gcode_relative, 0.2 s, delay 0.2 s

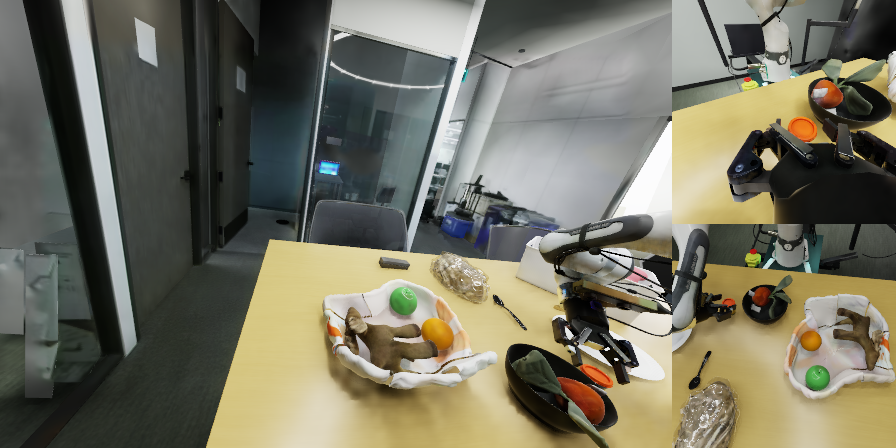R 420 -160 62, -78 44 -45, 49 87 1, 72. Camera 106 520 441, 93 -14 -33, -9 -98 16

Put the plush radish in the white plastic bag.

G91 G1 X-1.1 Y12.0 Z20.3 A4.0 B-7.5 C9.4 S35.2
